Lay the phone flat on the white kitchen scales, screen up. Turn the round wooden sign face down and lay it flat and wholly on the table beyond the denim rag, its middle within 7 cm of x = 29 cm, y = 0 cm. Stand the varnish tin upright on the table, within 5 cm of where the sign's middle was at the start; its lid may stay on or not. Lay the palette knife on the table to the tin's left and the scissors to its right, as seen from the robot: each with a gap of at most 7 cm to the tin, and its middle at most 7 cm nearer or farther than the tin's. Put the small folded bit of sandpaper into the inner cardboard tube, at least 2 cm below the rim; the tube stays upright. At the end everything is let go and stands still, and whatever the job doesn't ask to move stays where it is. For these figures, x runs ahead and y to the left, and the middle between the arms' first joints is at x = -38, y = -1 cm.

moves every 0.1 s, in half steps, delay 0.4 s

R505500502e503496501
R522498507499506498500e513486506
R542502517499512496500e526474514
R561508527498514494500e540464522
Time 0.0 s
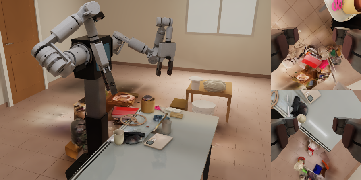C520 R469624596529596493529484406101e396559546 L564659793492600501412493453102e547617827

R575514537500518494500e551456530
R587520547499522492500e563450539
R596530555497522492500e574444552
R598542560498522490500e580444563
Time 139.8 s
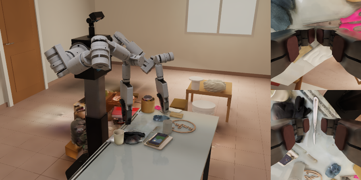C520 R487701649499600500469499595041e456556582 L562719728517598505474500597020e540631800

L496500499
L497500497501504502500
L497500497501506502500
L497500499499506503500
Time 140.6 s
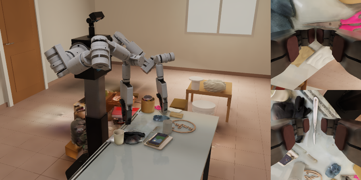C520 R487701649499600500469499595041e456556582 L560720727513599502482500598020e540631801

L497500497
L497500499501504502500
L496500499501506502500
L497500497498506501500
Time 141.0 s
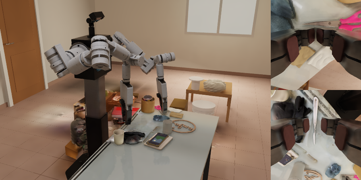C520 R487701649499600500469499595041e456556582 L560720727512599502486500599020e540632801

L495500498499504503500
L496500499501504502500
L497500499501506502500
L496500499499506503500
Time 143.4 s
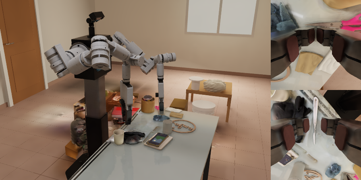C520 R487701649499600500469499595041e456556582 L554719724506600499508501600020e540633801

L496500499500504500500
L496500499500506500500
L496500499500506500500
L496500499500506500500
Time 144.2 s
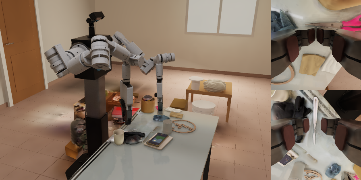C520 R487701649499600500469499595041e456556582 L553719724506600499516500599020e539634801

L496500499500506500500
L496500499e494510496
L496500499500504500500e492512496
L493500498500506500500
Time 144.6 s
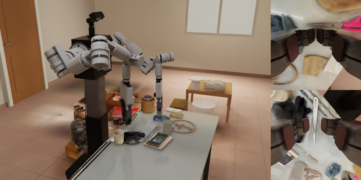C520 R487701649499600500469499595041e456556582 L551719723506600498520501598020e539634801

hold
hold
hold
hold
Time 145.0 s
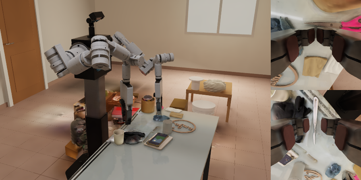C520 R487701649499600500469499595041e456556582 L551720724506600499524500597020e538635801

L506478504501498502500
L510456511
L516460515496484506500
L518472519491472512500
L515484524493468515500
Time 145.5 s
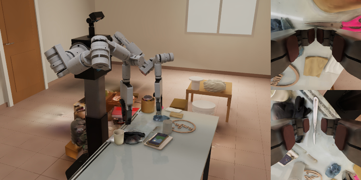C520 R487701649499600500469499595041e456556582 L550719724505600499524500597020e538635801

L513494523493468515500
L512496521492468513500
L510496522495468515500
L510496522493468515500
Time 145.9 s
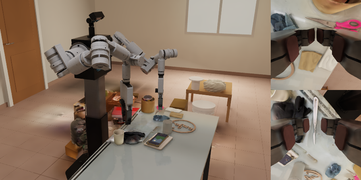C520 R487701649499600500469499595041e456556582 L553712727499600495511505599020e540633804

L512494521492468513500
L511496524495468515500
L506496521493468515500
L501496521493468515500
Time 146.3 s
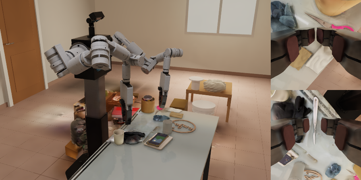C520 R487701649499600500469499595041e456556582 L555710732490599488486510598020e540635811

L499496522493468515500e491514546
L497494520492468513500e490516548
L495496521494470513500
L494498513497482510500
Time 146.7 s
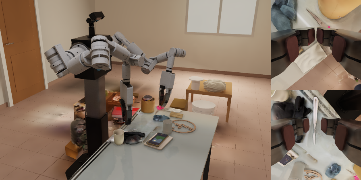C520 R487701649499600500469499595041e456556582 L557709736482596480461512591020e539639819

L493498511496484508500
L491496512495480508500
L492498513497480510500
L494498513497482510500
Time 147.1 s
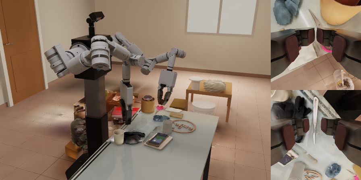C520 R487701649499600500469499595041e456556582 L556708740478593471440511580020e536643828

L493498511496484508500
L495498508496484506500
L495498508496486506500
L496500508499492504500
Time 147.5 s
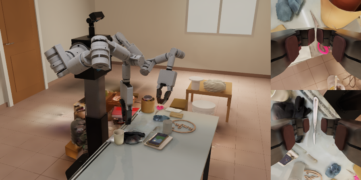C520 R487701649499600500469499595041e456556582 L554707742477590464429509570020e533646833

L498500505499492504500
L495498504498490505500
L496498506498490505500
L496498506497492503500
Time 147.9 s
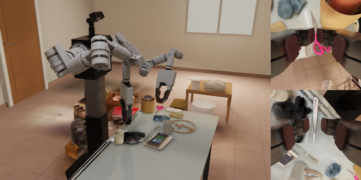C520 R487701649499600500469499595041e456556582 L553706744476588460422507562020e530649836

L496500506499492503500
L498500505499492504500
L498498505499494503500
L498498505499494503500
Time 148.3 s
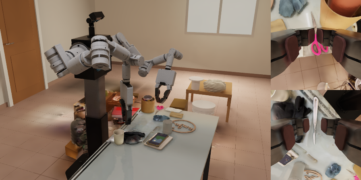C520 R487701649499600500469499595041e456556582 L552706745476587457417505556020e528651838

L497500503499494503500
L497500503499494503500
L498498505499492503500
L498498505499492503500
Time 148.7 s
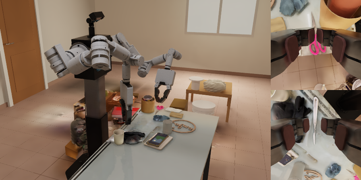C520 R487701649499600500469499595041e456556582 L551706746476586455415504552020e526653840

L497500503498494505500
L497500503498494505500
L499500503499494503500
L499500503
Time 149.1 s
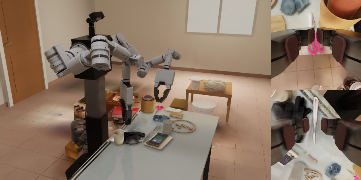C520 R487701649499600500469499595041e456556582 L551705747477585452412503547020e524654842

Le502496510
hold
hold
hold
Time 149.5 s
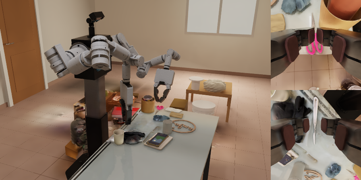C520 R487701649499600500469499595041e456556582 L550705747477584450410501543020e522655843

hold
L503520503500496500500e489508506
L508560510500490500500e467526516
L507568512500490500500e464528517
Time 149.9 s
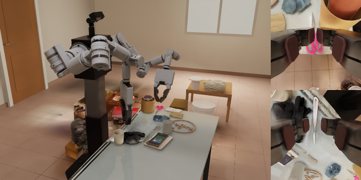C520 R487701649499600500469499595041e456556582 L551705748477584450410501543020e522656845

L499536509e482512509
L497508503
hold
hold
hold
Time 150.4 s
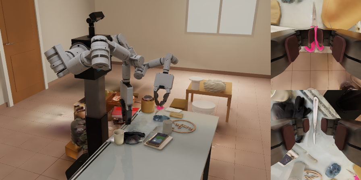C520 R487701649499600500469499595041e456556582 L551715749480584449407500538020e516659847

L500502500
hold
L500502500
L500504500
L500504500
L500504500
L500504500
L500504500
L500504500
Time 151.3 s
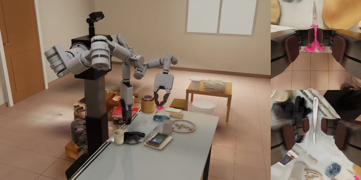C520 R487701649499600500469499595041e456556582 L552716749480584449407501538020e516660847

L500504500
L500500500
hold
hold
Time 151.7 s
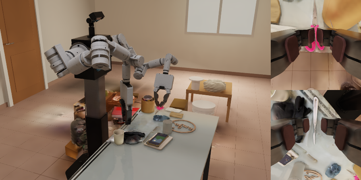C520 R487701649499600500469499595041e456556582 L552716749480584449407501538020e516660847

L500498500
L500496500
hold
L498498494500512500500
L497500491501522502500
L500498487500524500500
L500496487500522500500
L501496491500514500500
L501498491500512500500
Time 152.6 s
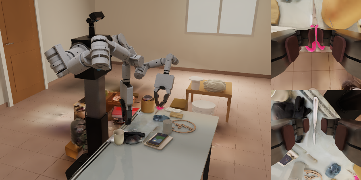C520 R487701649499600500469499595041e456556582 L552716749477584450410501543020e518658846

L498500490500514500500
L500500489500514500500
L500500494500510500500
L501498496502510499500
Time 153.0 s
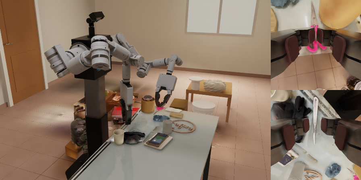C520 R487701649499600500469499595041e456556582 L552716747470584454417501555020e525654841

L500500494502510499500
L499498492499510498500
L500498494500508500500
L501500496500508500500
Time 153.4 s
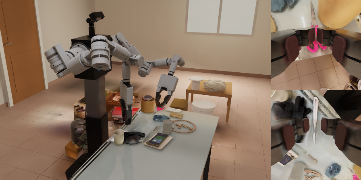C520 R487701649499600500469499595041e456556582 L552716745466584457422501563020e528651837

L501500496500508500500
L499498496500506500500
L501498496500506500500
L500500494502508499500
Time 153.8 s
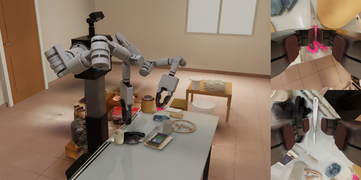C520 R487701649499600500469499595041e456556582 L551716744464584460427501568020e531648834

L500500494501508497500
L501498496499506498500
L499500496500506500500
L498500494500508500500
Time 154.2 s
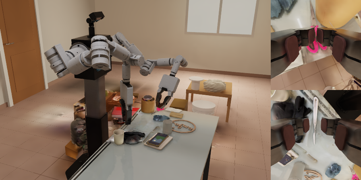C520 R487701649499600500469499595041e456556582 L551716743462584462431501572020e533646832

L501498496
hold
hold
hold
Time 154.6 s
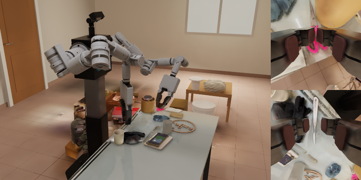C520 R487701649499600500469499595041e456556582 L551716742460585465434501576020e534645829

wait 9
L500500487
L498500475
L497500474502502499500
L498500475
L499498473500504500500
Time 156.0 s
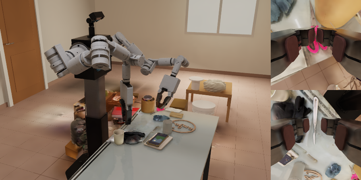C520 R487701649499600500469499595041e456556582 L551716741460585465436501577020e535644828

L497500474500504500500
L498500484
L497498486501506497500
L496500484501510497500
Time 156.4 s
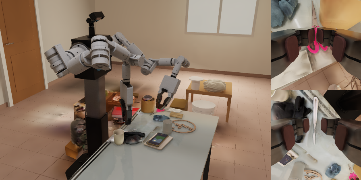C520 R487701649499600500469499595041e456556582 L550716736460585466437501577020e536643823

L498498482500510500500
L498498484500508500500
L496498484501510497500
L497500486501510497500
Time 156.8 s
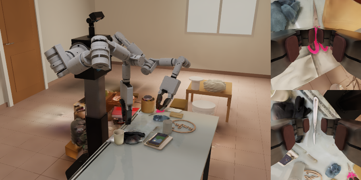C520 R487701649499600500469499595041e456556582 L550716732459586468440501580020e537641819

L497498486502510499500
L498498488500510500500
L499498492499506498500
L498498494501506497500
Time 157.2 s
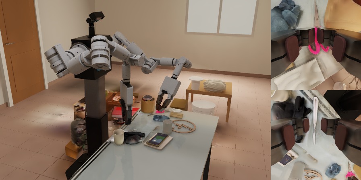C520 R487701649499600500469499595041e456556582 L549716729458586472446501584020e539637814

L497500492502506499500
L497500491500506500500
L497500492500508500500
L498500494501506497500
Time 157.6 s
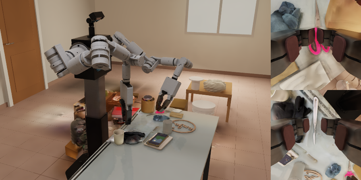C520 R487701649499600500469499595041e456556582 L549716727457587475452501587020e540634809

L499498492499504498500
L498500494500504500500
L499500496502504499500
L498500494500504500500
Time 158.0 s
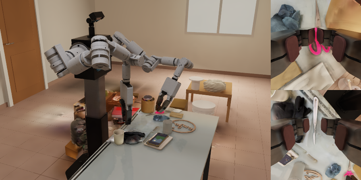C520 R487701649499600500469499595041e456556582 L548717726456587478456500590020e541632806

L498498494500506500500
L499500496
L500498494499504498500
L499500496499506498500
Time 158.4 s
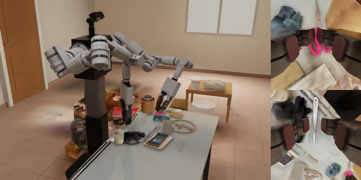C520 R487701649499600500469499595041e456556582 L548717725456587480459500591020e541630804

L499500496
L498500494502504499500
L498500494502504499500
L498498494499504498500
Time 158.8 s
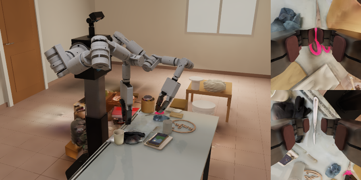C520 R487701649499600500469499595041e456556582 L547717724456588481462501593020e541628801

hold
hold
hold
L500502500
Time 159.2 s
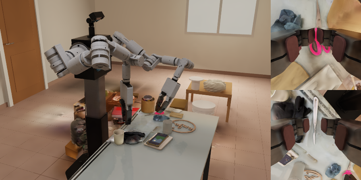C520 R487701649499600500469499595041e456556582 L547717723456588483465500594020e541627799

L500500500
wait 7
L500496500
L500488500
L503492503501498502500
L505496507499498503500
L503498508499498503500
L504498505499498503500
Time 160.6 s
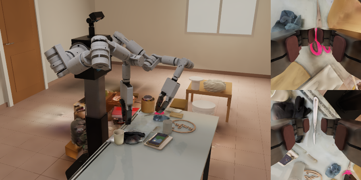C520 R487701649499600500469499595041e456556582 L547716722456588483466501594020e541627799

L505498507499498503500
L505498507
L502498506499498503500
hold
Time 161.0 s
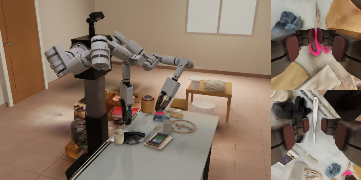C520 R487701649499600500469499595041e456556582 L546716723455587483465500594020e541627799

L501500504
L504500505499498503500
L504500505
L501500504
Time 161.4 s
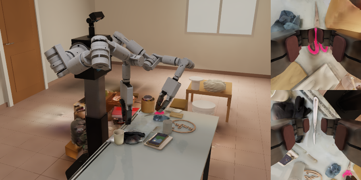C520 R487701649499600500469499595041e456556582 L547715724453586481464501593020e542626801

L501500504499498503500
L502500506
L504498505
L501498504499498503500
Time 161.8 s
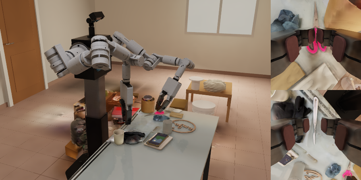C520 R487701649499600500469499595041e456556582 L547715725452586481463500593020e542626801

L501500504
L501500504
hold
hold
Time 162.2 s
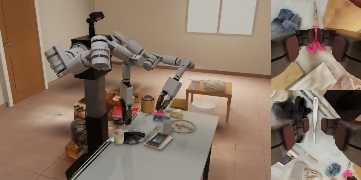C520 R487701649499600500469499595041e456556582 L548715726451585479462500592020e542626802

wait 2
L501502502500500500507
L500504500500500500507
L500504500
L500504500
L500506500500500500505
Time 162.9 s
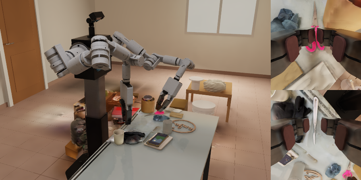C520 R487701649499600500469499595041e456556582 L548715727451584479461501592022e542626803

hold
hold
L500502500
L500504500
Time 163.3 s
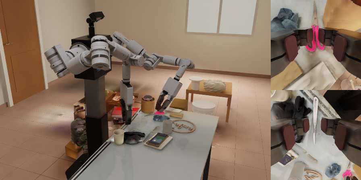C520 R487701649499600500469499595041e456556582 L548715727451584479461501592026e542626803

L500504500
L500502500500500500505
L500502500
L500504500
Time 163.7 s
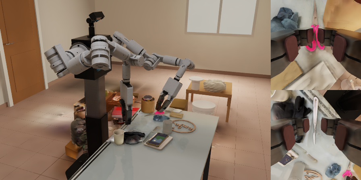C520 R487701649499600500469499595041e456556582 L548716727451584479461501592022e542626803

hold
hold
L500500500
L500498500
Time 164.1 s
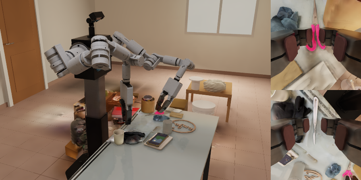C520 R487701649499600500469499595041e456556582 L549716727451584479461501592026e542626803

L500496500
hold
L499500498500500500496
L497502497500502500500
L496504495
L498502494500502500500
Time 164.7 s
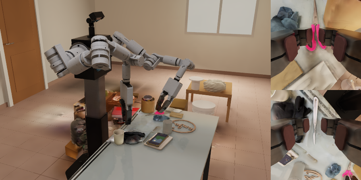C520 R487701649499600500469499595041e456556582 L549716727451584479461501592027e542626803

L497500497
L497500497500504500500
L497502497
L498500494
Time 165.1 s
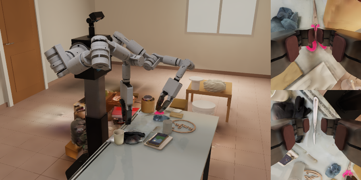C520 R487701649499600500469499595041e456556582 L548716726451584479461501592020e542626802

L498500494501502497500
L496502495
L497502497500504500500
L497502497
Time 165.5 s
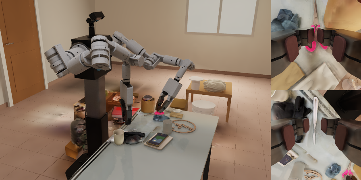C520 R487701649499600500469499595041e456556582 L548716726450584480464501593021e542625800

L499500496
L497502497
L497500497500502500500
L497500497500504500500
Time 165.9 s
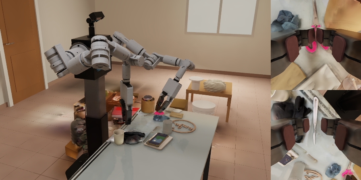C520 R487701649499600500469499595041e456556582 L547716725450585481466501594020e542624799

L498500494
L498500494500502500500
L497500497500504500500
L497500497
